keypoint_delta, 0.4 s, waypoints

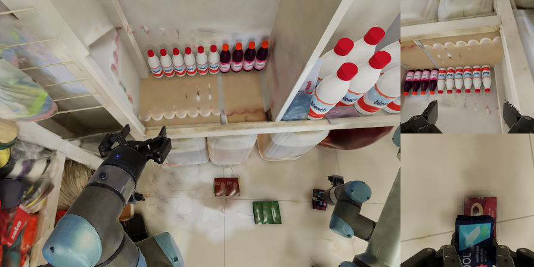R 492 1163 98, 0 100 0, 97 0 -23, 40. L -170 514 216, 10 55 83, -99 0 12, 88. Camera 1241, -7 93 36, 100 7 0

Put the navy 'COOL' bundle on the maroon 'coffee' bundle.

R512512502539501490462501509 L500500500
